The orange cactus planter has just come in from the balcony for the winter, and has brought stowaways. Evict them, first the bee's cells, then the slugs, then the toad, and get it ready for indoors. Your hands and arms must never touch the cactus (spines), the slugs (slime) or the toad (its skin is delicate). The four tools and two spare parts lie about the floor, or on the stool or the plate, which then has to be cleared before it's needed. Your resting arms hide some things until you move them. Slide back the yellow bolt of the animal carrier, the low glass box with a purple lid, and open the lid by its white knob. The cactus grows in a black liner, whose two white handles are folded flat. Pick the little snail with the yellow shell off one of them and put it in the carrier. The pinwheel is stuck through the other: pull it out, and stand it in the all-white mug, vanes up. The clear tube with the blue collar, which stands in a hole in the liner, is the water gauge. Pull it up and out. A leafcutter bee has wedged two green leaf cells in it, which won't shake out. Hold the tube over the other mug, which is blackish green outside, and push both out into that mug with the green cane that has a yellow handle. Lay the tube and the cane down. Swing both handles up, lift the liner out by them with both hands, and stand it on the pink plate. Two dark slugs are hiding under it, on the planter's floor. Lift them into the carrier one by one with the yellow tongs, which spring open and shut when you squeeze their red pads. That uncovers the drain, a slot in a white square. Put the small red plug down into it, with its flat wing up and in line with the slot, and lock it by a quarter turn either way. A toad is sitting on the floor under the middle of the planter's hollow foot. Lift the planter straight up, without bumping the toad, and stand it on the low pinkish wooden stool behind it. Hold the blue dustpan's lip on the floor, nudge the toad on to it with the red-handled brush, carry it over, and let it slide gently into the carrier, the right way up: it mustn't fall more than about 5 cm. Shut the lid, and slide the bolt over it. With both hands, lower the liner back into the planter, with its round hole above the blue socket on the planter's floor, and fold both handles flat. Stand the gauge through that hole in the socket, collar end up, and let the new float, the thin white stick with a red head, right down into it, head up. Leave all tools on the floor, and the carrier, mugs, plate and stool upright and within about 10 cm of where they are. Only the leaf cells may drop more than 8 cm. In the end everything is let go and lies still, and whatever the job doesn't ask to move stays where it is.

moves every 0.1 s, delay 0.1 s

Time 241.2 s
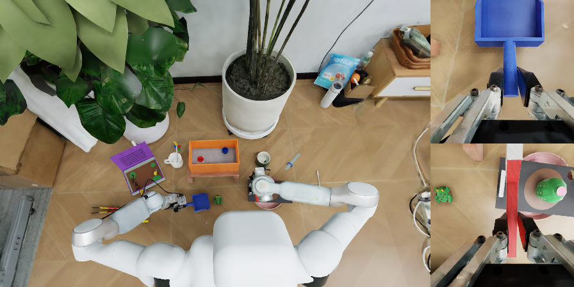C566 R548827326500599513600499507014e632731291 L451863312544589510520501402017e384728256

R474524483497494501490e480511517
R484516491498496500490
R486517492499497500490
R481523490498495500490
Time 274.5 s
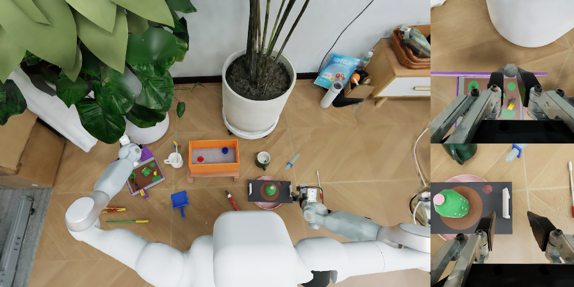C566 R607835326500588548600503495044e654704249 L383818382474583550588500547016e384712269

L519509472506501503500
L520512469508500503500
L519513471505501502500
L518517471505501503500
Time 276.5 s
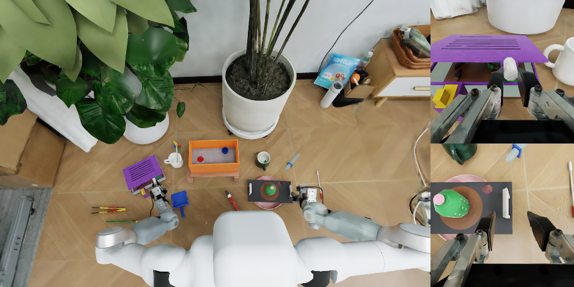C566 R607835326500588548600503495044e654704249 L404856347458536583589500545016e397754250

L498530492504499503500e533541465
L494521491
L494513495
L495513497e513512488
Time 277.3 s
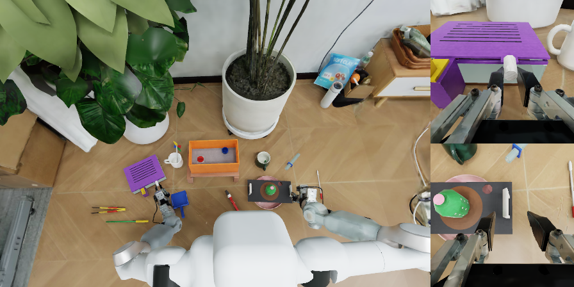C566 R607835326500588548600503495044e654704249 L404866345457531585589500545020e408768238

L497502497499499500524
L499502498499499500509
L500502498
L500501499
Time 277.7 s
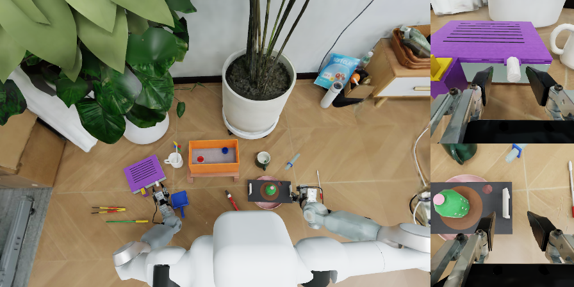C566 R607835326500588548600503495044e654704249 L404866345456532584589500546045e408767238

L500501499
hold
L499483485499500500500
L499465471497500499500
L493470466496501497500e470468466
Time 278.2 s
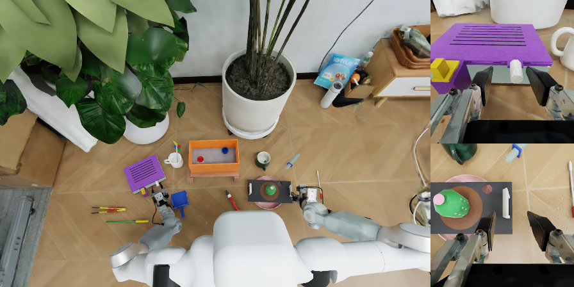C566 R607835326500588548600503495044e654704249 L402860339455533583588502547045e404763234

L492483470495501496500e479474466
L483489470494500496500
L485490479496500498500
L490492483497500499500e492484483
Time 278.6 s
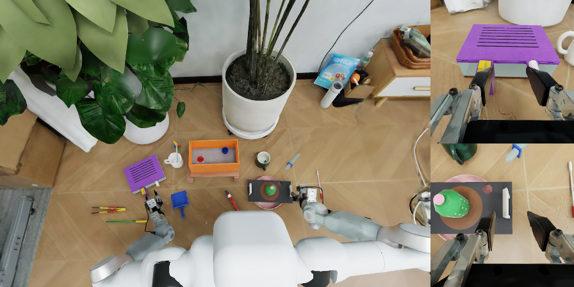C566 R607835326500588548600503495044e654704249 L396854328457540581589501546045e395752224

L493495483497500498500e495488480
L489494484497500498500
L490495488
L494496491498500499500
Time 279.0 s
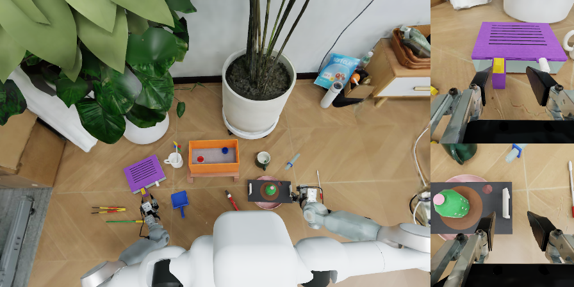C566 R607835326500588548600503495044e654704249 L394852323459544580589500546045e392746219

L495498491e500495486
L496497493e502497484
L495499492499499499500
L497499493
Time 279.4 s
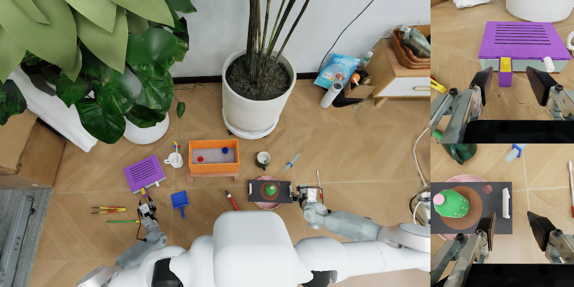C566 R607835326500588548600503495044e654704249 L392851320459546579589500547045e391744216

L496497494498500499500
L497498495e502498487
L499499498e505502487
L499501498
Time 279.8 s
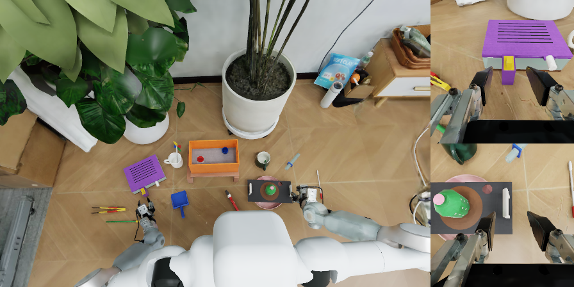C566 R607835326500588548600503495044e654704249 L391850318459548578589500546045e391742214

hold
hold
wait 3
L496510510500501500494
L492519521500502500494
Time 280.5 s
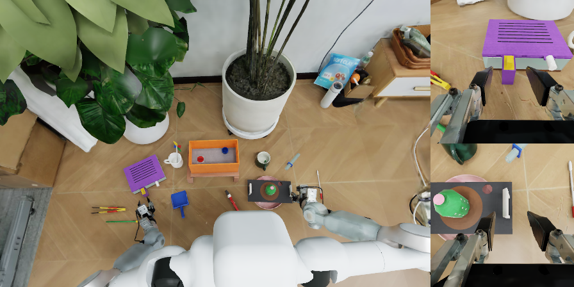C566 R607835326500588548600503495044e654704249 L391851319460548578589500545045e393745213

L490517521500500501494
L489516520e515523502
L491518522500501500500e517524502
L487513521
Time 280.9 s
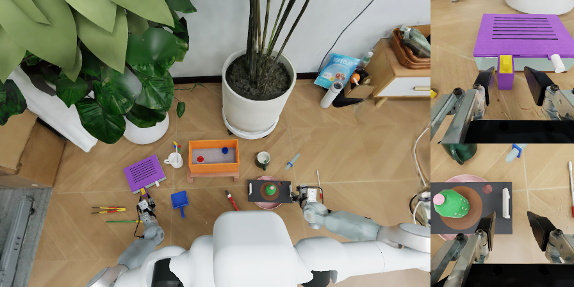C566 R607835326500588548600503495044e654704249 L389859328462549579590499544039e397752215

L485508518
L492504510
L497502503
L499500500500500501494
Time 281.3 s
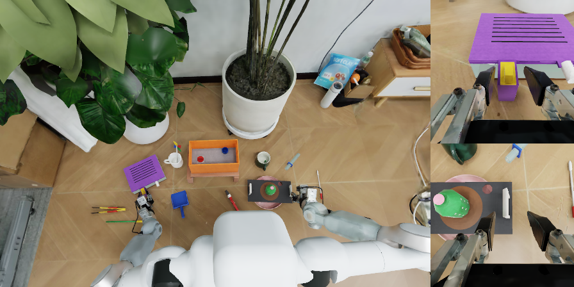C566 R607835326500588548600503495044e654704249 L385861332461548579590500544039e399756217

L500500501500500500494
L500500501500500500488
L500500501500500500488
L500500501500500500488
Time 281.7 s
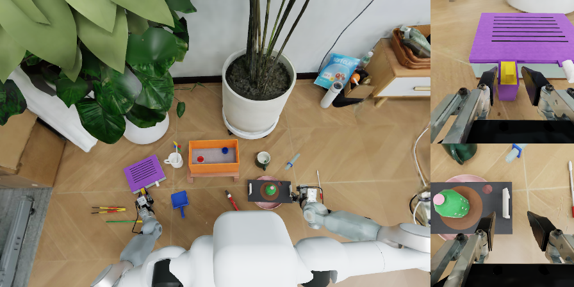C566 R607835326500588548600503495044e654704249 L385861332461548579590500544028e400756217

L500500500500500500488
L500500500500500500488
L500500500500500500489
L500500501500500500491
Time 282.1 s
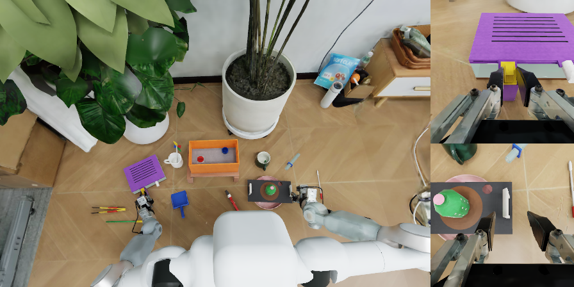C566 R607835326500588548600503495044e654704249 L385861332461548579590500544013e400756217

L500500501500500500493
L500499501500500500494
L500499501500500500495
L500500500500500500495
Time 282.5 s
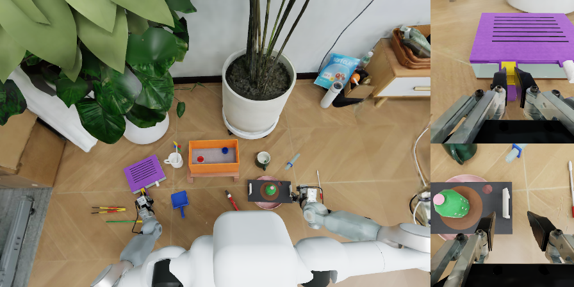C566 R607835326500588548600503495044e654704249 L385861332461548579590500544010e400756217

L498500505500500500504
L496500509
L495499512
L495499512
